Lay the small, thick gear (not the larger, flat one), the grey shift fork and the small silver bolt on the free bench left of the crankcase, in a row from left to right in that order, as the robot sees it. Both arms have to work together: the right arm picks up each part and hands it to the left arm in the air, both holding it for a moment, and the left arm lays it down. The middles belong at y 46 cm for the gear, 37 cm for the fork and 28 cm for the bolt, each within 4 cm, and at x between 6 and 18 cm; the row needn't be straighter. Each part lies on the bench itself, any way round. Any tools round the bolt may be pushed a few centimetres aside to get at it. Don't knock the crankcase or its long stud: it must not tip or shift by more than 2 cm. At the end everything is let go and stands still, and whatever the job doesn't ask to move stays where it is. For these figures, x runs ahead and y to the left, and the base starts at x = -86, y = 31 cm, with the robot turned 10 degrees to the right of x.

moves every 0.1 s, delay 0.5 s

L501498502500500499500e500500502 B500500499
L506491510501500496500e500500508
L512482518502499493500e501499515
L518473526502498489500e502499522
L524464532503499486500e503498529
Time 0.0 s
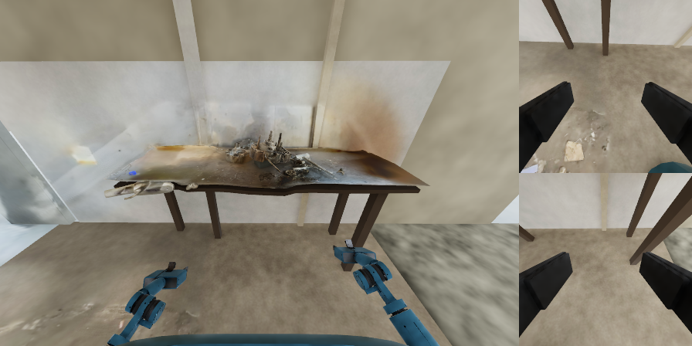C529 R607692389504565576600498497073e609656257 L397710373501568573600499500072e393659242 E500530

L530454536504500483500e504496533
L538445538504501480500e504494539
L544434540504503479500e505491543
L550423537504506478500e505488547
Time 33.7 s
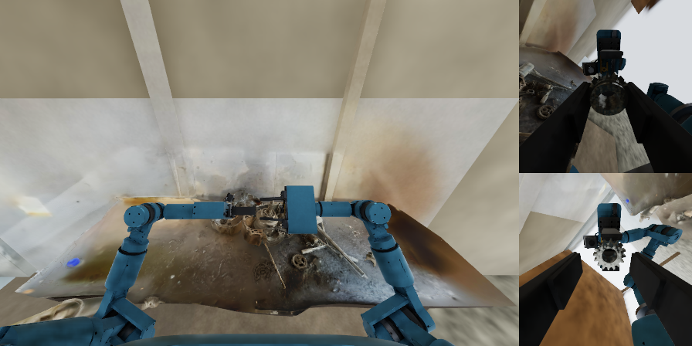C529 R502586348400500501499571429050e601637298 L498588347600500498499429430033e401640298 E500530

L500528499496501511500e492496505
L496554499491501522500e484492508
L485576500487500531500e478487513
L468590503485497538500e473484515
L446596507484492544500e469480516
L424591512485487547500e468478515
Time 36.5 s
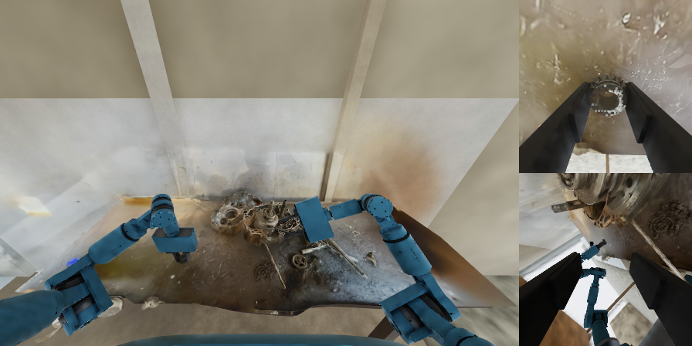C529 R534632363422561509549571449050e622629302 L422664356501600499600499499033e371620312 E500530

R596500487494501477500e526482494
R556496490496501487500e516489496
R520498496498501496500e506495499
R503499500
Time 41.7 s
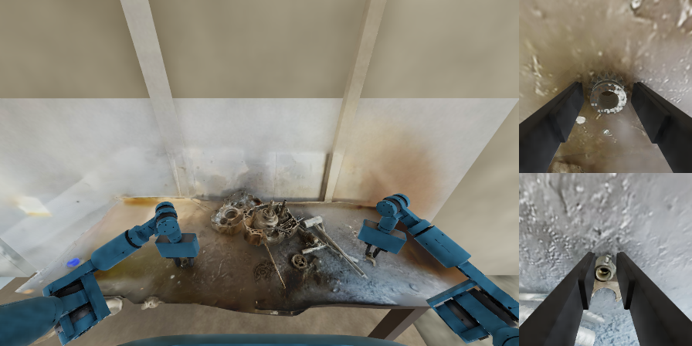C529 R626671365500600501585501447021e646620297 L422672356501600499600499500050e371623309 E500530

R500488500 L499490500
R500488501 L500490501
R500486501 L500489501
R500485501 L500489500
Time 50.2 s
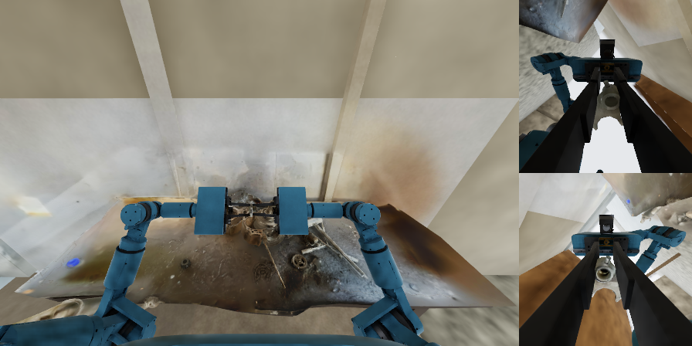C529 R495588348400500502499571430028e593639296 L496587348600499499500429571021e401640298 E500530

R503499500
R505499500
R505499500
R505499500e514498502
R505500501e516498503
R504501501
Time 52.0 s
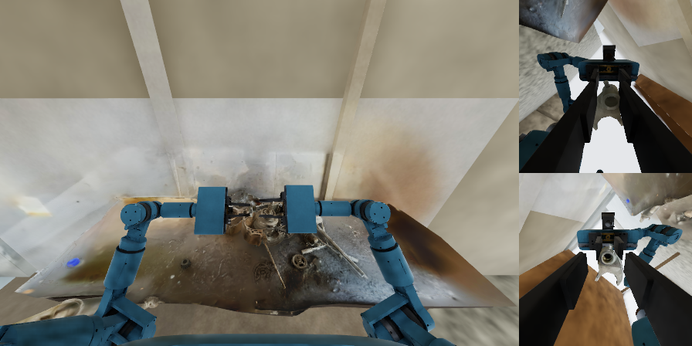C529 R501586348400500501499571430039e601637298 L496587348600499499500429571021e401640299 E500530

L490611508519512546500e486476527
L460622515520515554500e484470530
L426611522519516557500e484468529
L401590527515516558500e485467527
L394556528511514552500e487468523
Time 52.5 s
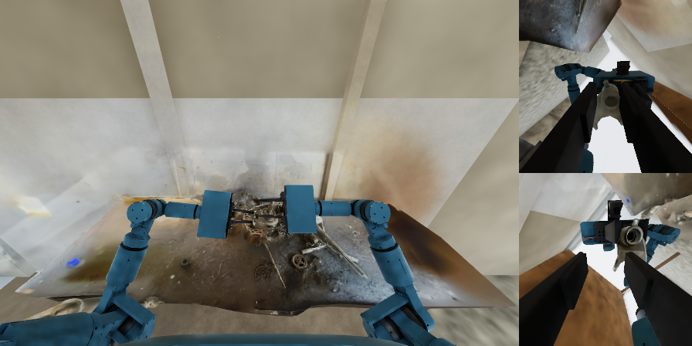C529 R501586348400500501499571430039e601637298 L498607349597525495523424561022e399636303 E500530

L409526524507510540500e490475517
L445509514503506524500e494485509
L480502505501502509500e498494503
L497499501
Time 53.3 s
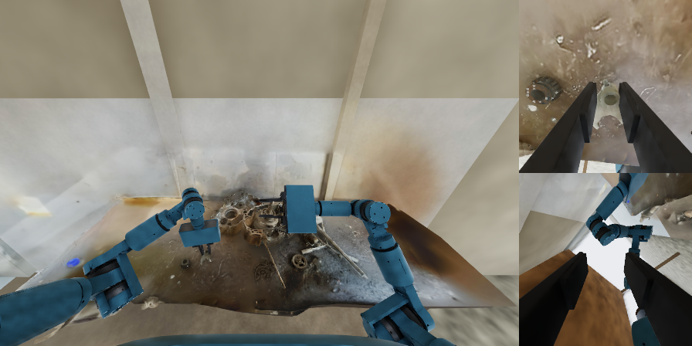C529 R501586348400500501499571430039e601637298 L443664364502600498599499517022e390617320 E500530

R500508503498500497500e501498502
R502531511493501487500e504492508
R509558521488502475500e509484517
R523575530483505467500e512477523
R543583537479510461500e514473525
R563579539478516459500e515470525
R577565536480520460500e514470523
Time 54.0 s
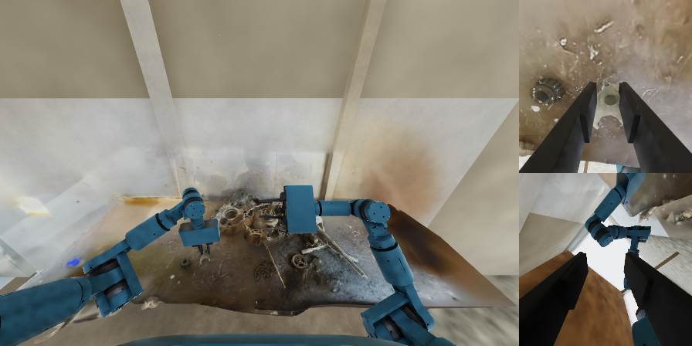C529 R501592349400509501505567426039e602635300 L443664364502600499599499517022e390616320 E500530

R581547530483521465500e513472519
R568527521488518474500e510478514
R543512511493511484500e506486508
R515503504498504495500e502494503
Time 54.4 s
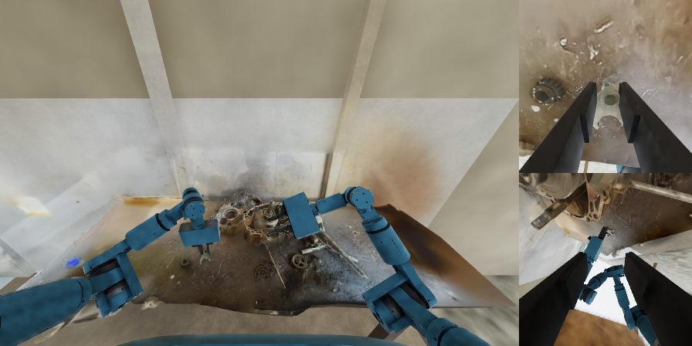C529 R519627364422562503521530407039e607625309 L443664364502600499599499517022e390616320 E500530

R502500502
R500499500
hold
hold
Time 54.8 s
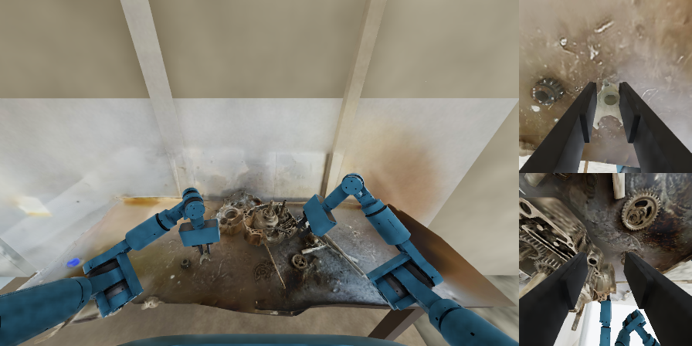C529 R547642373454589503503505400039e612617315 L443664364502600499599499517022e390616320 E500530

R506506502498503496500e499497502
R524519506494511486500e499492505
R545529509491520477500e499487507
R557527510492524473500e499486508
R555518508495522474500e498487507
R537508505498515483500e499491505
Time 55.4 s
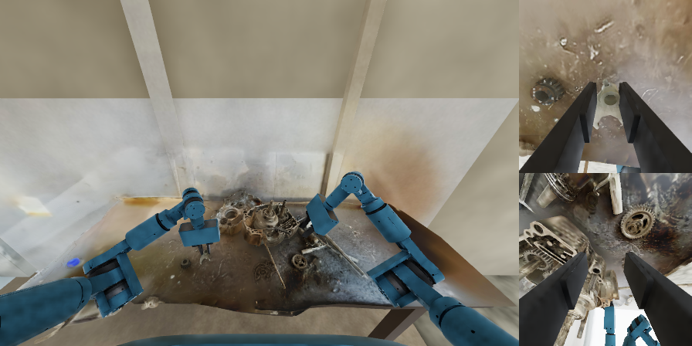C529 R548643373457590503501504400039e612615316 L443664364502600499599499517022e390616320 E500530

R513502502500505494500e500496502
R502500501
hold
hold
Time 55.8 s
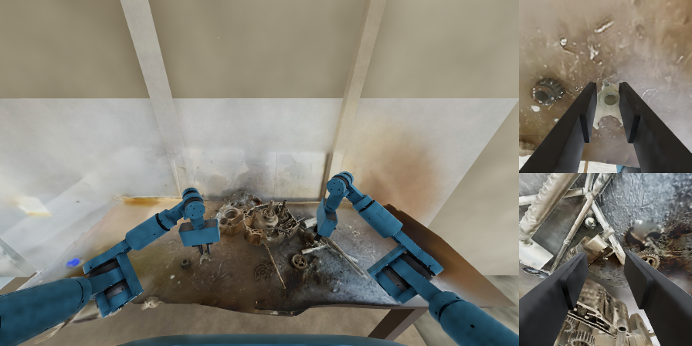C529 R571655377494600500468498405039e612611319 L443664364502600499599499517022e390616320 E500530

hold
R500500500500504500494 L500502500
R500501500500507500494 L500504500
R499502500500511500489 L500504499
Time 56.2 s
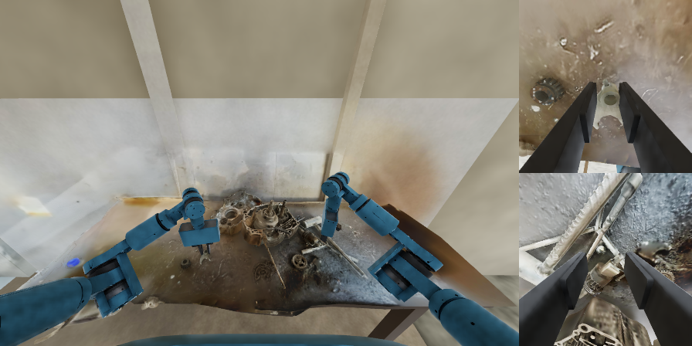C529 R574656378499600500463500407039e611609319 L443664364502600499599499517022e390617320 E500530

R499502501500516500489 L500504499
R499503501500517500489 L500504500
R499503501500517500489e487507497 L500504500
R499503501499517500490e486508497 L500504500
R497504500499517500493 L500504500
R498503500500517500500 L500504500e503507496
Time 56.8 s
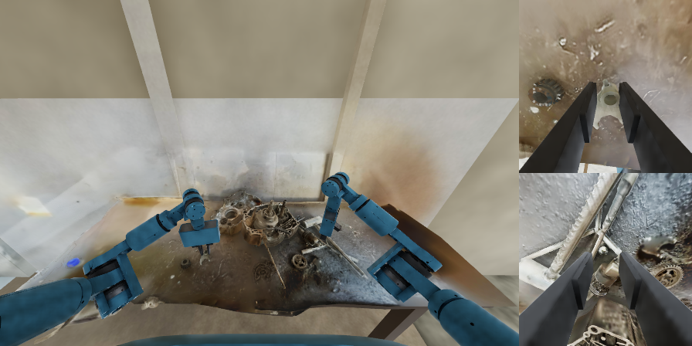C529 R575656378500600501447500415023e610610319 L443665364501600499599499517022e390617320 E500530

R499503500500515500500 L500504500e503507495
R499502500500509500500 L500503500
R499501501500509500500 L500502500
R499502501500512500500 L500502500
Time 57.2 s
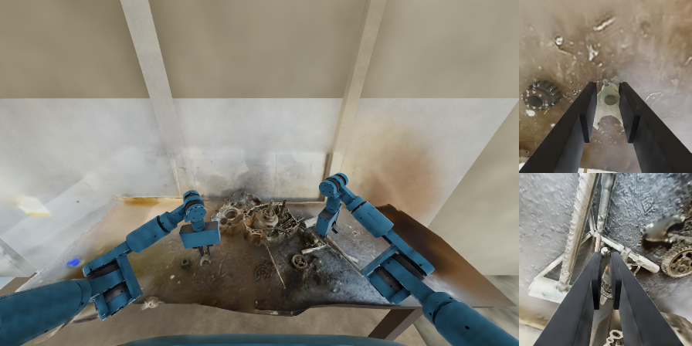C529 R574658379500600500426500433004e606613318 L443667364501600499599499517022e390618319 E500530

R499502500500511500500 L500502500
R500502500500511500500 L500502500
R499502500500511500500 L500502500
R499502500500511500500e491504498
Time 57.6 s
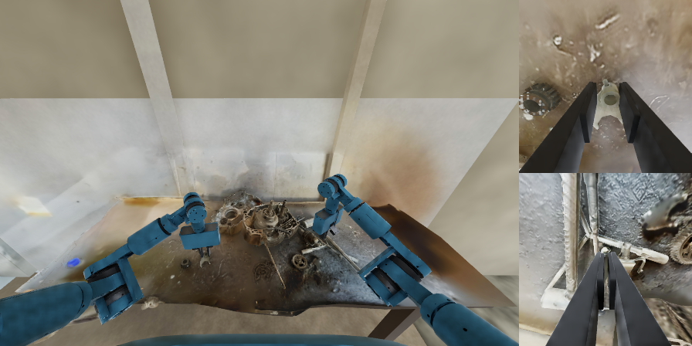C529 R574659379500600500414500449003e604614318 L442669364501600499599500517022e390620318 E500530

R499501500500506500500e492503498
R498501500500506501500 L500501500
R500501501500510500500
R500502500500511500500 L500501500
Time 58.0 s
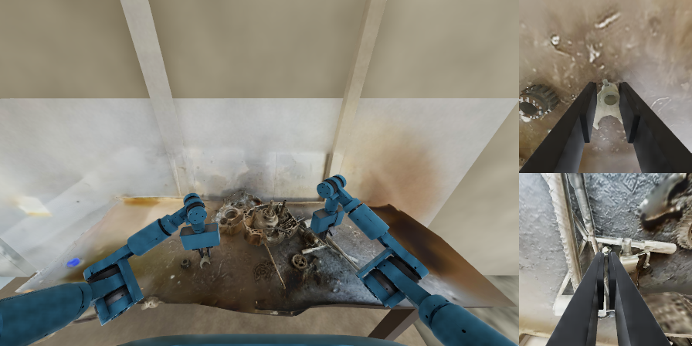C529 R574660380500600500407500465003e602615317 L442670365501600499599499517022e390620318 E500530

R499501500500507500500
R499501500500506500500 L500501499
R499502501500510500500
R499501501500509500500 L500501500
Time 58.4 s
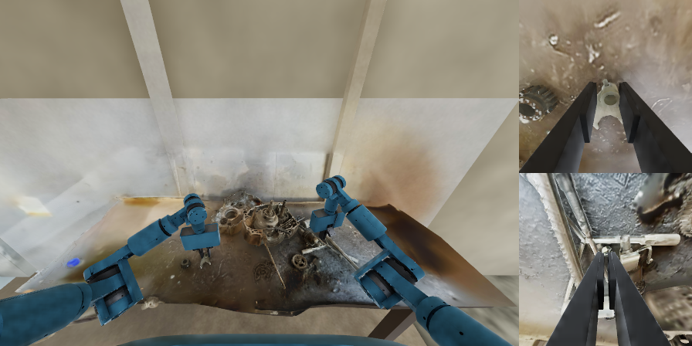C529 R574660380500600500403500477003e600616317 L442670365501600499599499517022e390620317 E500530

R499500500500506500500 L500501500
R500501500500506500500 L500501500
R500501500500503500500 Le503504497
Le503504497
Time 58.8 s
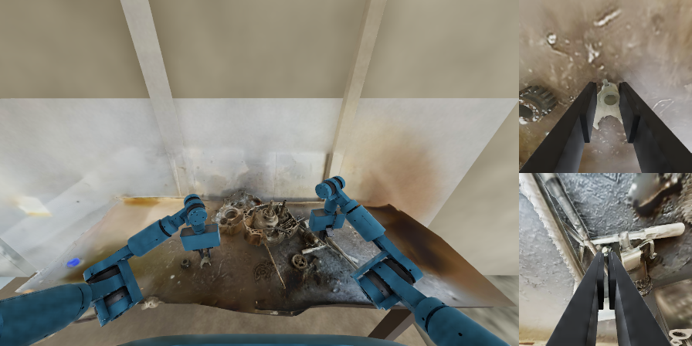C529 R574661380500600500400500491003e599616316 L442671364501600498599499517022e390620317 E500530

hold
hold
hold
R500501498500496501500
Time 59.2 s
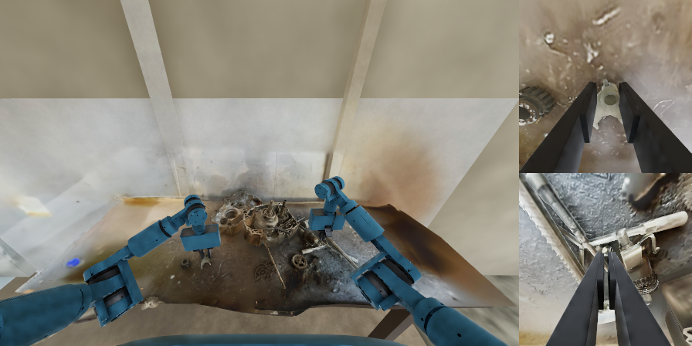C529 R574662380500600500400500499003e598617316 L442671365501600499599499517022e390621317 E500530

R500504496500492501500
R500505496500491500500
R500505496499492500500
R500505496500493500500
R500505497500493500500
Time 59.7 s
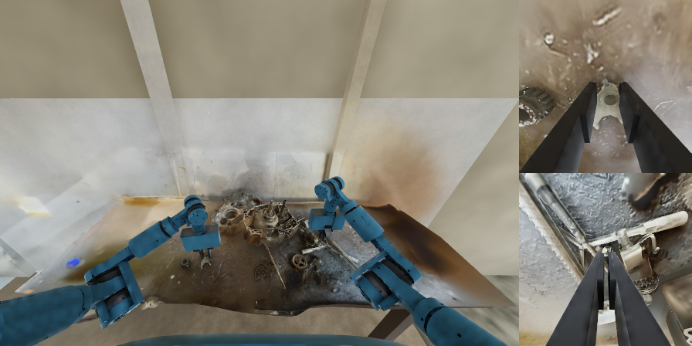C529 R574662380500600500400500497003e598617316 L442671365501600499599499517022e391622317 E500530

R500503498500496500500
R500502499
R500503500
R500503500
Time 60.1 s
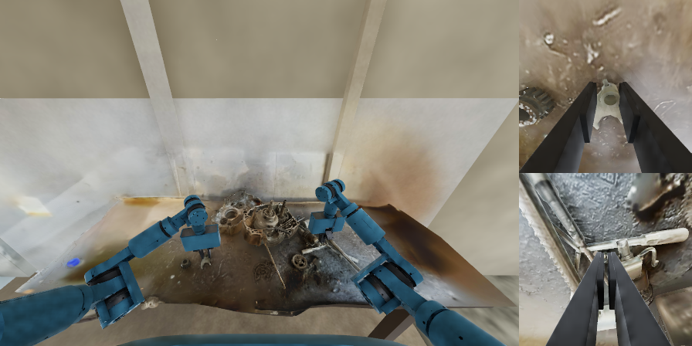C529 R574664378499600499401499484003e600619315 L442671365501600499599499517022e391622317 E500530

R500503500
R500503500
R501502499
R500502500
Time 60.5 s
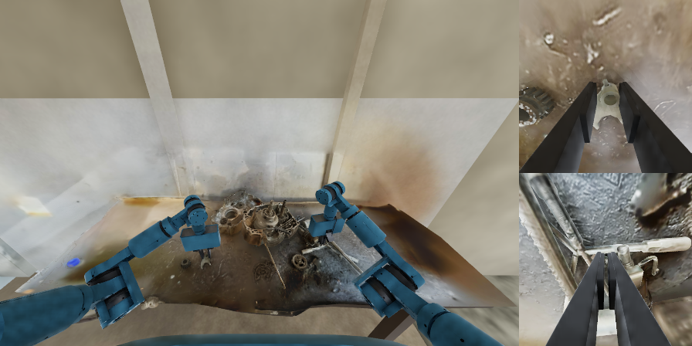C529 R573666377499600500402499480003e600620314 L442671365501600499599499517022e391622317 E500530

R500502500
R500502500
R500502500
R500502499
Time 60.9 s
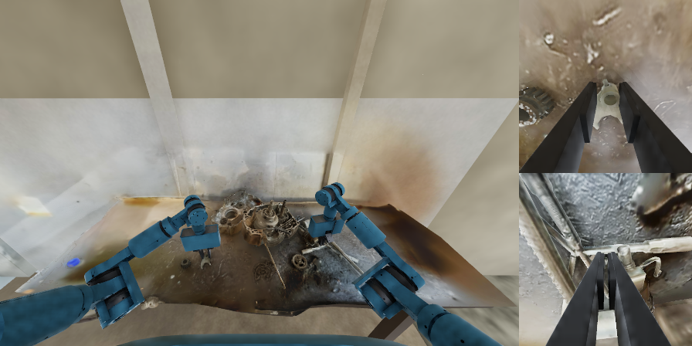C529 R573667377499600499402499481003e600620314 L442671365501600499599499517022e391622317 E500530

R500502500
R501502500
R500501499
R500502500
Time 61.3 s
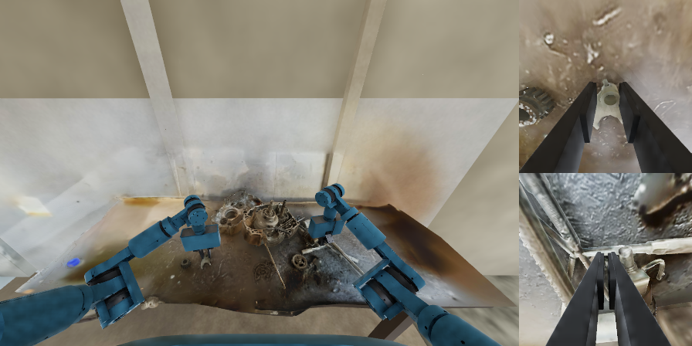C529 R573668377499600500402499481003e600621313 L442671365501600499599499517022e391622317 E500530

hold
R500501500
hold
hold
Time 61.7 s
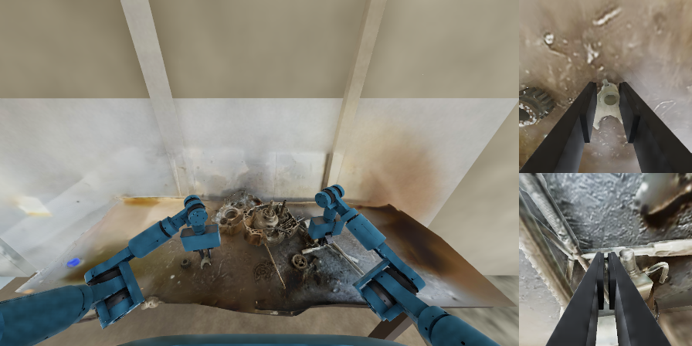C529 R573669377499600499402499481003e600621313 L442671365501600499599499517022e391622317 E500530

hold
hold
R501499501
R501500502
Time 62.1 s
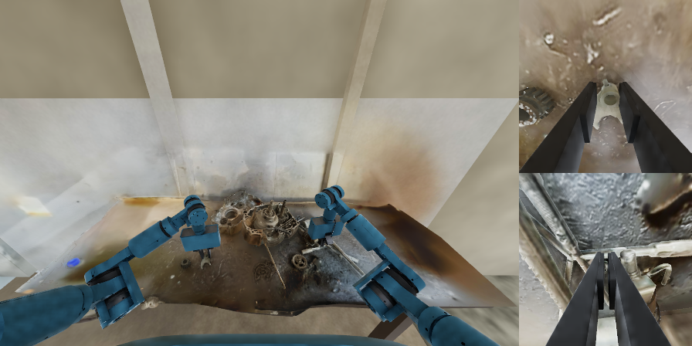C529 R573670377499600500402499481003e600622313 L442671365501600499599499517022e391622317 E500530

R501500503500499500500
R501500502
R501499501
R501499502
R501500502
R501500502
R500500503
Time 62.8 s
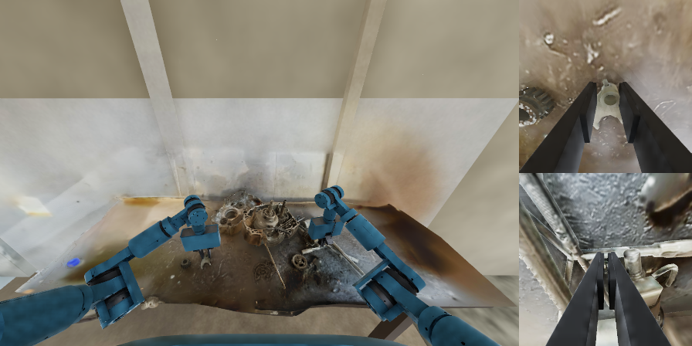C529 R574670378499600499402499480003e600621313 L442671365501600499599499517022e391622317 E500530

R500499503
hold
R500500501500500500514
R500500502500500500514
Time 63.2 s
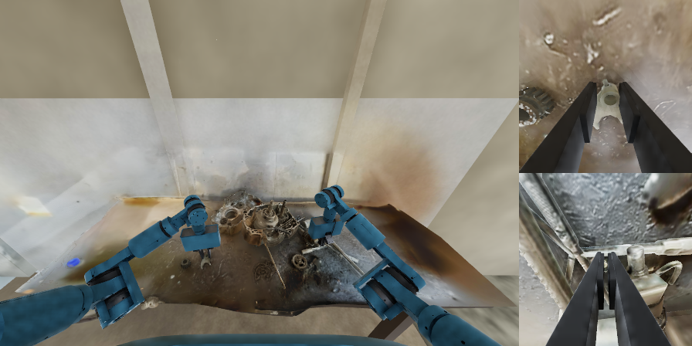C529 R574670379499600499402499480003e600621313 L442671365501600499599499517022e391622317 E500530

R500499502500500500505
R500499503
hold
hold
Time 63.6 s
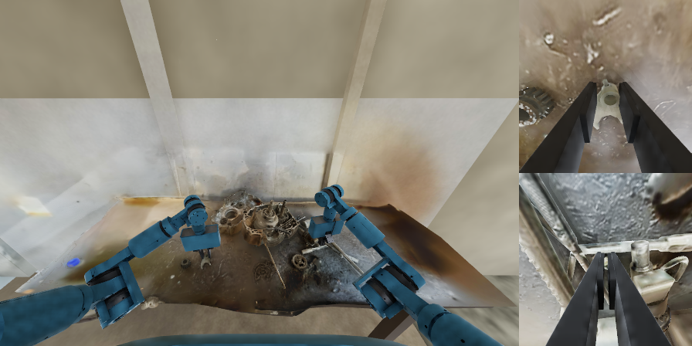C529 R574671379499600499402499480012e600620314 L442671365501600499599499517022e391622317 E500530

hold
hold
hold
R499501500
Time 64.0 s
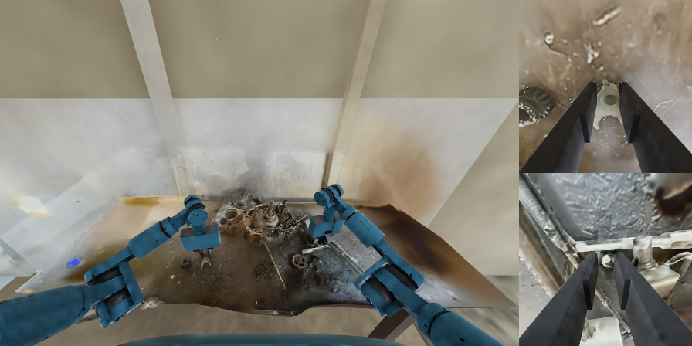C529 R574671380499600499402499480017e600619314 L442671365501600499599499517022e391622317 E500530

R499502499
R500501499
R500502500
R499502500
hold
R500501500
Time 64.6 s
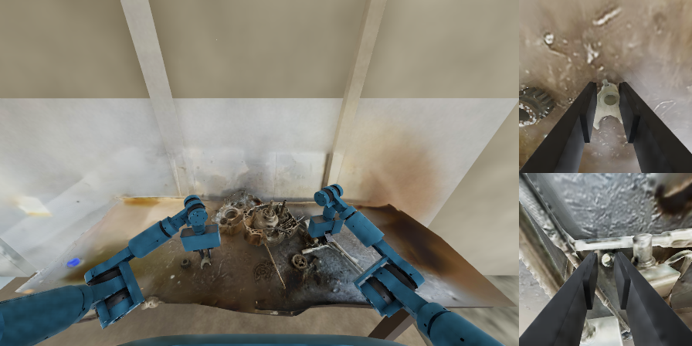C529 R574671381499600499402499480017e600619314 L442671365501600499599499517022e391622317 E500530

R501502500
R500502500
R500502500
hold
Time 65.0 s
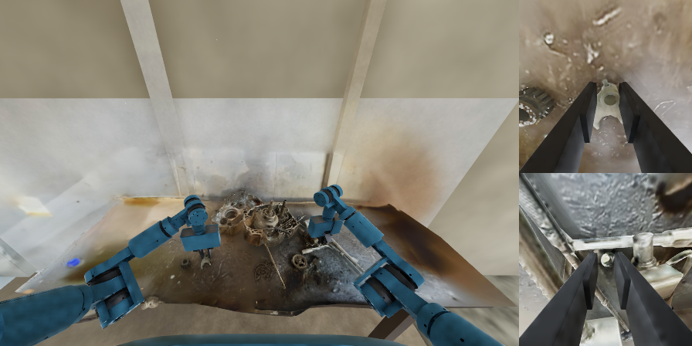C529 R574671381499600500402499480017e600620314 L442671365501600499599499517022e391622317 E500530

hold
hold
hold
hold
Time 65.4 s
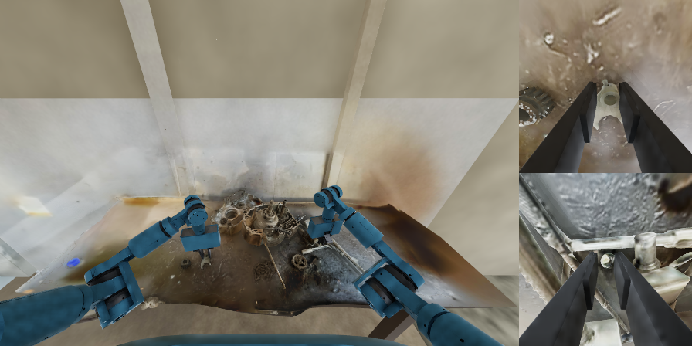C529 R574672381499600500402499480017e600620314 L442671365501600499599499517022e391622317 E500530

R500500500500500500494 L500500500500500500517
R500500500500500500494 L500500500500500500517
R500499500500500500493 L500500500500500500509
R500499500500500500494
R500499500500500500495
R500500500500500500495
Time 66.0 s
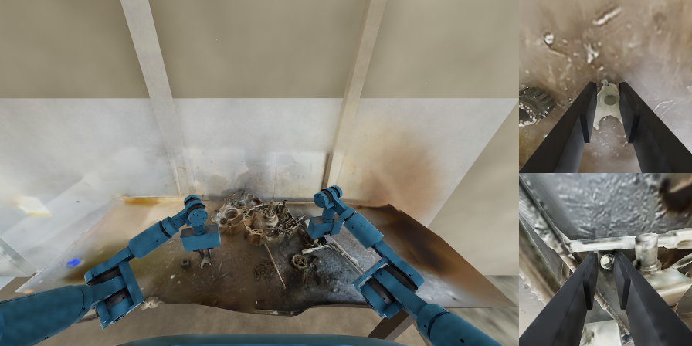C529 R574672381499600500402499480014e600620314 L442671365501600499599499517029e391622317 E500530

R500500500500500500495
R500493500500500500504 L500496500
R500487500 L500493500
R500485501 L500492500
